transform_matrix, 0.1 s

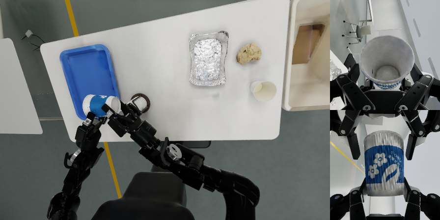R 383 118 325, 73 68 6, -8 -1 100, 62. L 367 161 320, 84 -55 6, -8 -2 100, 86. Camera 502 -159 753, -30 22 -93, -6 -97 -22
right matrix: -0.678 -0.082 0.730 0.383 0.733 -0.006 0.680 0.118 -0.052 0.997 0.064 0.325; gripper: 0.062
left matrix: 0.544 -0.082 0.835 0.367 0.837 -0.024 -0.547 0.161 0.065 0.996 0.056 0.320; gripper: 0.086

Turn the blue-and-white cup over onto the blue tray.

right matrix: -0.674 -0.078 0.734 0.384 0.737 -0.006 0.676 0.117 -0.049 0.997 0.062 0.326; gripper: 0.060
left matrix: 0.550 -0.084 0.831 0.374 0.833 -0.006 -0.553 0.154 0.052 0.996 0.066 0.324; gripper: 0.087
